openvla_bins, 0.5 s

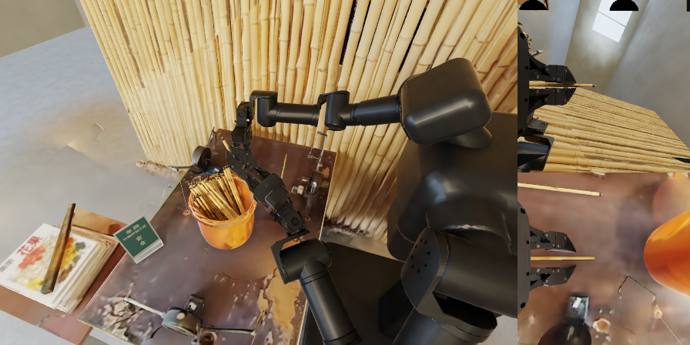R -74 -36 1131, -3 81 59, -98 -12 12, 28. L -73 -52 695, -69 -69 23, 73 -65 22, 9. Camera 840, 0 -69 -72

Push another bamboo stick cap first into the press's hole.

128 128 128 128 128 128 67 92 156 159 95 115 77 0
